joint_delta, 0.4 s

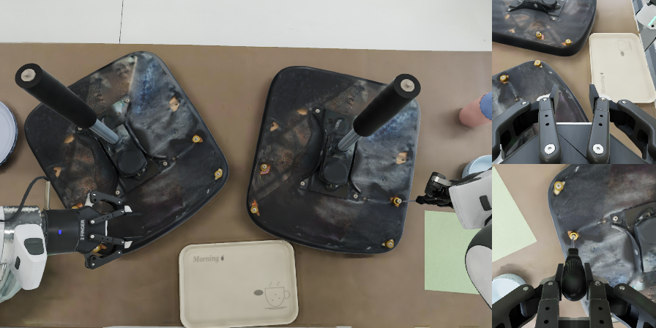R joints 1 -14 1 -122 1 108 -148, 484 -380 240, 0 0 -100, 48 88 0, 26. L joints -31 -26 21 -143 -44 120 101, 421 224 231, 5 -73 -68, -100 -7 0, 45. Camera 450 15 874, 15 -1 -99, 1 -100 1

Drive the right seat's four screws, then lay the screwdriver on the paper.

R499503500492499513500474 L500500500500500500500499
